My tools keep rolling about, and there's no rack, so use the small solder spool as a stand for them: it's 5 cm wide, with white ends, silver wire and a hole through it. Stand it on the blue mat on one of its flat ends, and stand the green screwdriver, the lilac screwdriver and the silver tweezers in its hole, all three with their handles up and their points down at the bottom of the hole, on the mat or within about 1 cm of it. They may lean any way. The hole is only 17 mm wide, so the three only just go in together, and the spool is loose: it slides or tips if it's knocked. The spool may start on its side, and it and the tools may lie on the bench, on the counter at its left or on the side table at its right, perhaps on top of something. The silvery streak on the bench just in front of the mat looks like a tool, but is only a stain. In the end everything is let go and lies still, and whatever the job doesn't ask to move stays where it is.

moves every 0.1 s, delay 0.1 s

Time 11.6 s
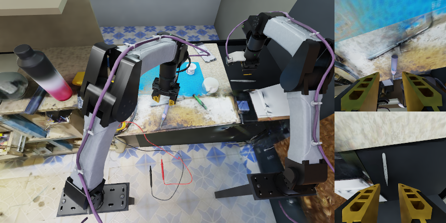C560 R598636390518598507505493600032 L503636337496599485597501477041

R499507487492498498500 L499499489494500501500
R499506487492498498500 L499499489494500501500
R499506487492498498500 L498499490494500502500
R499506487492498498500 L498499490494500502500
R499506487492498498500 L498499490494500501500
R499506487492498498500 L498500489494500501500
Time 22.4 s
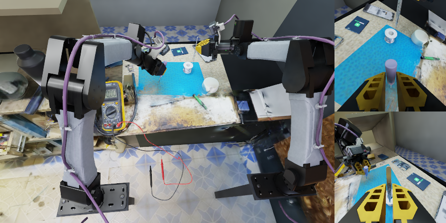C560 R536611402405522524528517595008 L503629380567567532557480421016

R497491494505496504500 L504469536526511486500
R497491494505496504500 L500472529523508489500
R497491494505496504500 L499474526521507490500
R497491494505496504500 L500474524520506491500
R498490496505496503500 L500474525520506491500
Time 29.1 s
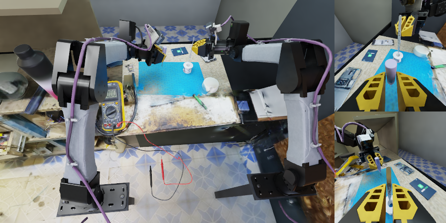C560 R531611402403517519521513597008 L504621395584539538543497410016

hold
R499502501
R499504502
R499506502499500499500
R499506502
R500508501
R500510499497500499500
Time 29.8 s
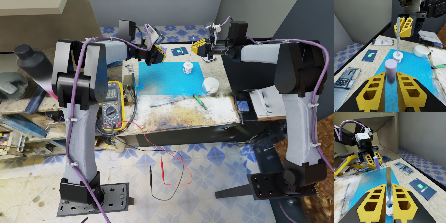C560 R531612403403517519521513597008 L504621395584539538543497410016

R500509499
R500510499
R500510499
R501508499
R501509499498500499500
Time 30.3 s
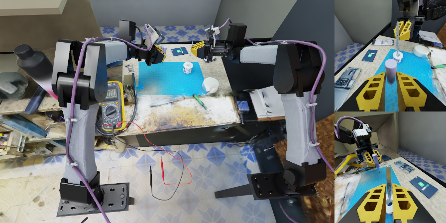C560 R531615403403518519522515597008 L504621395584539538543497410016

R501509499498500499500
R500508499
R501510499497500499500
R500510499
R500508499
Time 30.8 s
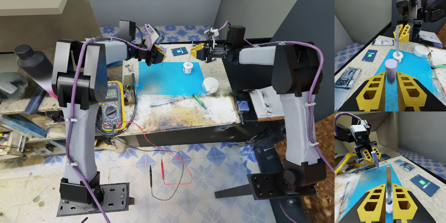C560 R531618403403518519522516596008 L504621395584539538543497410016

R501509499
R501509499498500499500
R501508499
R501509499498500499500
R501510499
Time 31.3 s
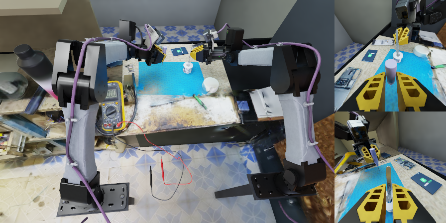C560 R531620403404519518522518596008 L504621395584539538543497410016

R501509499498500499500
R501509500
R500509500498500499500
R500507500
R501509500
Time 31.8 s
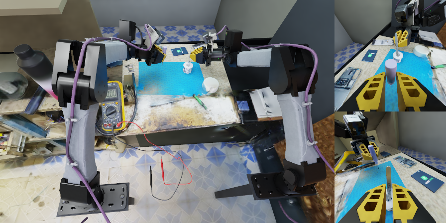C560 R531623403404520518522519596008 L504621395584539538543497410016

R501510500
R501509500498500499500
R501512499497500499500
R501515499497500499500
R501515499496500499500
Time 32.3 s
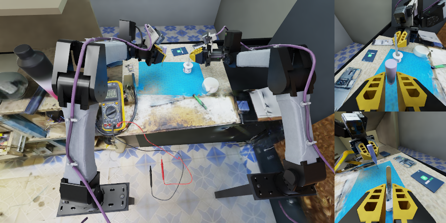C560 R531623404403519518521519596008 L504621395584539538543497410016

R501518499496501498500
R501521498495501498500
R502521498495501498500
R500500500500500500500
hold
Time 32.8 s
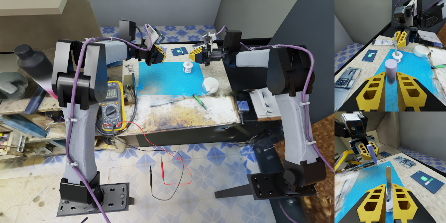C560 R530623404403519517521518596008 L504621395584539538543497410016

hold
hold
R500501500500500500514
R500501500500500500507
hold
hold
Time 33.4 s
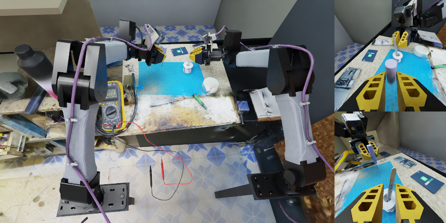C560 R530623404403519517521518596015 L504621395584539538543497410016

hold
hold
hold
R500501500500500500511
R500501500500500500511
R500500500500500500506
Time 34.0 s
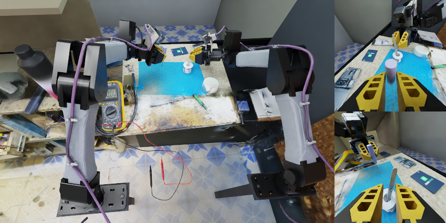C560 R530623404403519517521518596025 L504621395584539538543497410016

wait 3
R509498498498502500500
R519497497497504499500
R526498490494506495500
R531494484491508491500
R528484480491509485500
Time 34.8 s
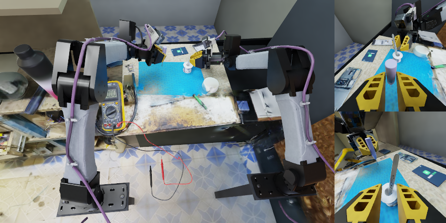C560 R534630401405524518524525594025 L504621395584539538543497410016

R521475477492509481500
R514478472491508478500
R512490467488508476500
R508502461484508475505
R507508457482507475505
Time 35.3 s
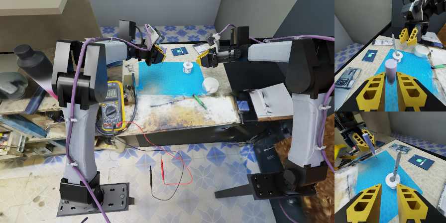C560 R538625395416547526541524588027 L504621395584539538543497410016

R508507456482507474500
R511502457483508474500
R512499457484508474500
R512496457484508475500
R512496456484509475500
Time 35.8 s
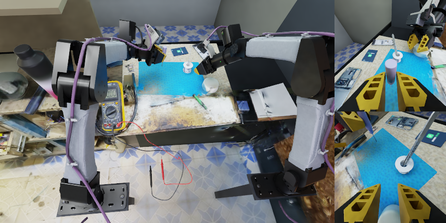C560 R537630383436574521554525580030 L504621395584539538543497410016

R513494458483510475500
R513489460484510475500
R513484462486510475500
R514485462486511475505
R516488459485511474505
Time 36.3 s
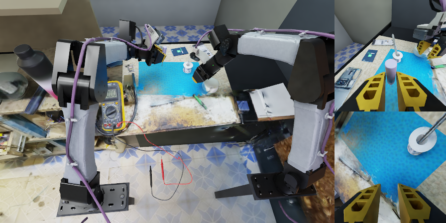C560 R537633372461591511567519572032 L504621395584539538543497410016

R517490458484511474500
R519494457483511473500
R520501455481512472500
R522508454480511472500
R524509459482510476500
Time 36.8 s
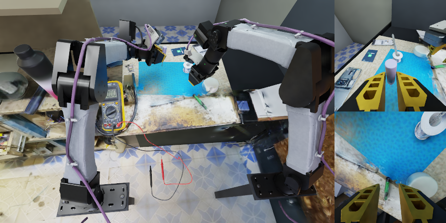C560 R535630363485599503577509564034 L504621395584539538543497410016

R525507463484508478500
R523503469486508480500
R520501472487507482500
R519502472487506483500
R520500473488504485500
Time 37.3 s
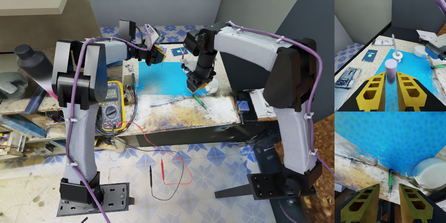C560 R536633356501600494582503557034 L504621395584539538543497410016

R520501477490503487500
R519502480491502489500
R518504482491502490500
R516503483491502491500
R516501483492502492500
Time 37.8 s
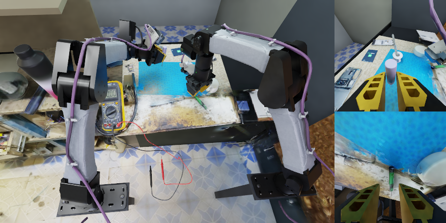C560 R537636355506599490583501556034 L504621395584539538543497410016

R515497483493501492500
R516495483493501492500
R516495484493501493500
R515495484493501493500
R515495484493501493500
R515495484493501493500
R516495483493501493500
R516495484493501493500
R515496485494501493500
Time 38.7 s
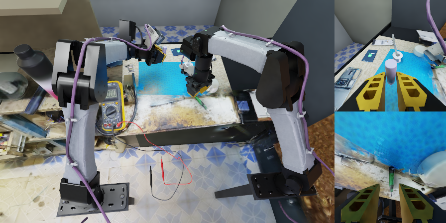C560 R538636354506599489583501556034 L504621395584539538543497410016

R514496486494501493500
R514496486494501494500
R513496486494501494500
R513496486494501494500
R513496486494501494500
R513496486494501494500
R513496486495501494500
R513496487495501494500
R512496488495501495500
R511496488495501495500
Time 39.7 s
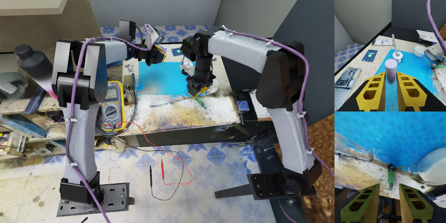C560 R539636354508599488583500556034 L504621395584539538543497410016

R510496488495501495500
R510496489495501495500
R510497489496500496500
R509497490496500496500
R509497490496500496500
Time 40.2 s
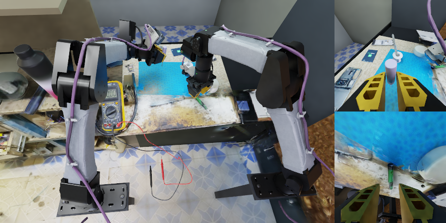C560 R539636353509599487583500555034 L504621395584539538543497410016

R509497490496500496500
R510506489498500497500
R512514489499500498500
R512520488
R509513493
R505505499503500501500
R504502499501500500500
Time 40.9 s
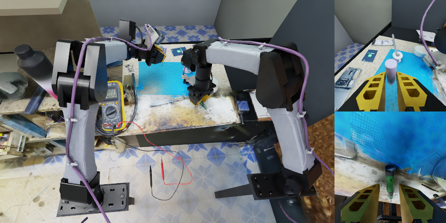C560 R542646349512598483583500555034 L504621395584539538543497410016

R505506498500500499500
R506511496498500498500
R507516495497500497500
R508522494496500496500
R508521494496500496500
R508521494496500496500
R508521494496500496495
R508521494496500496495
R508521493496500496490
R508521493495500496490
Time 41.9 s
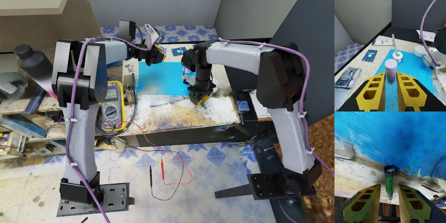C560 R542646349512598483583499555027 L504621395584539538543497410016

R508521493495500496490
R508521492495500496490
R508521492495500496490
R508521492495500496492
R508521492495500496493
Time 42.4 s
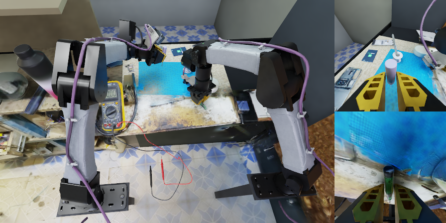C560 R542646349512598483583499555015 L504621395584539538543497410016

R508521492495500496495
R508521492495500496505
R508507493495500496500
R507492494495500496500
R506478496495500496500
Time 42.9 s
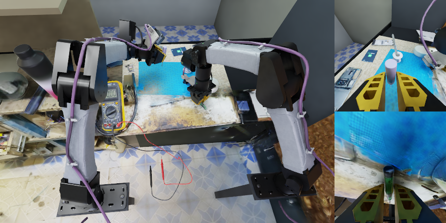C560 R542646350512598483583499555015 L504621395584539538543497410016

R507464495495500496500
R507457497499497501500
R509458498501495505500
R511463501505492510500
R508459506509491516500
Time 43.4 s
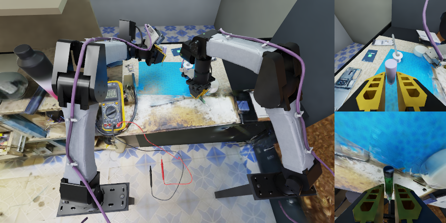C560 R540638353510599487581500559015 L504621395584539538543497410016

R505459513513490520500
R499462520516490523500
R496467521517489524500
R493469521517488525500
R492468522518488526500
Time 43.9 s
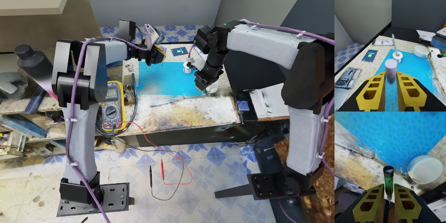C560 R542629358489599501574508567015 L504621395584539538543497410016

R491466524519487527500
R491463524520487527500
R490461524521487527500
R490459523521487527500
R490458522522487527500
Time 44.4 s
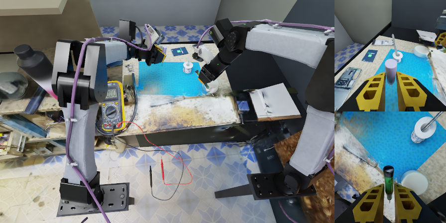C560 R541623365463592514563513576015 L504621395584539538543497410016

R490458522522486528500
R490457522523486528500
R490457523524486528500
R490456522524486528500
R489457522525486528500
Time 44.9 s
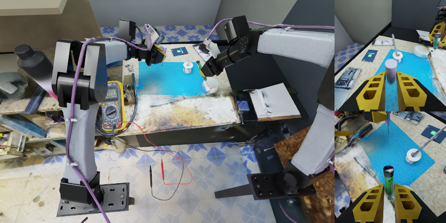C560 R539618373439575524551515585015 L504621395584539538543497410016

R490457522526486528500
R490461522526486528500
R491466522525485528500
R492474523524485527500
R493484522522485526500
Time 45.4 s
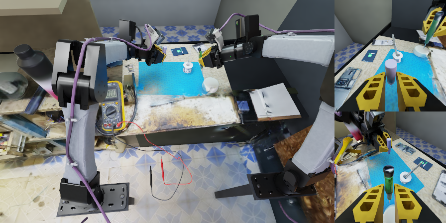C560 R536608383417547530537506593015 L504621395584539538543497410016

R495489520521486525500
R496487517520486525500
R498483510517489520500
R498480508516490516500
R498478507515491514500
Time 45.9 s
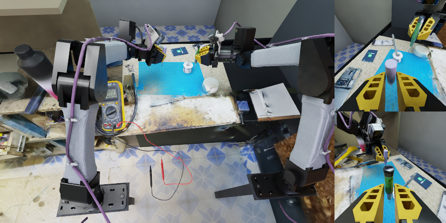C560 R534611391406522526527499596015 L504621395584539538543497410016

R499480508514492512500
R500484508513493511500
R503484506511495509500
R503484505509496506500
R503486504508496504500
